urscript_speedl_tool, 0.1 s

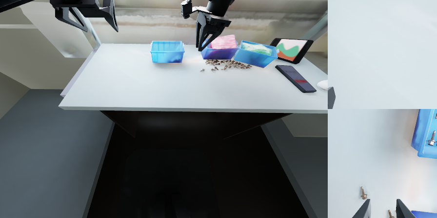R 136 182 380, -15 99 -2, -15 0 99, 24. L -206 124 377, -1 88 47, 100 1 0, 99. Base. Camera 273, 0 87 50, 100 0 0

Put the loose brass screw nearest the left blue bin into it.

speedl(in_tool([-0.082, -0.074, 0.074, 0.14, 0.04, -0.20]), a=5) # right
rq_move(193) # right
speedl(in_tool([0.000, 0.000, 0.000, 0.00, 0.00, 0.00]), a=5) # left
rq_move(3) # left
set_base([0.000, 0.000, 0.00])
